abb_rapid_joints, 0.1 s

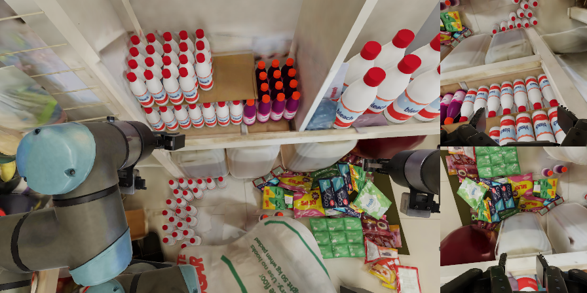R joints 95 -110 133 -133 -92 5, 385 -220 630, 35 0 -94, -2 100 0, 39. L joints -75 -52 -130 -61 82 15, 374 308 738, 48 0 -88, 1 100 1, 87. Camera 167 103 1252, 35 11 -93, 12 -99 -7
T_ROB_R: MoveAbsJ [95.1,-110.3,132.9,-133.3,-92.3,4.8], vmax, fine, tool0;
T_ROB_R: g_MoveTo 39.3;
T_ROB_L: MoveAbsJ [-74.7,-52.1,-129.6,-61.0,82.5,14.8], vmax, fine, tool0;
T_ROB_L: g_MoveTo 87.4;

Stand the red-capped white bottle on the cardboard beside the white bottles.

T_ROB_R: MoveAbsJ [104.0,-99.6,133.5,-142.3,-94.9,13.2], vmax, fine, tool0;
T_ROB_R: g_MoveTo 38.7;
